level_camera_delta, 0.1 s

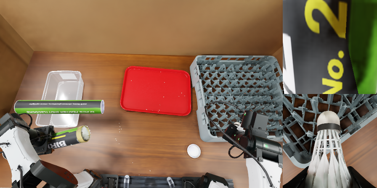R 399 687 118, 31 91 28, 80 -9 -59, 41. L -392 757 97, 7 100 0, -16 1 99, 68. Camera 891, 1 91 41, 100 -1 0

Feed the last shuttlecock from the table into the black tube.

R478488524497474498496 L500500500500500500459
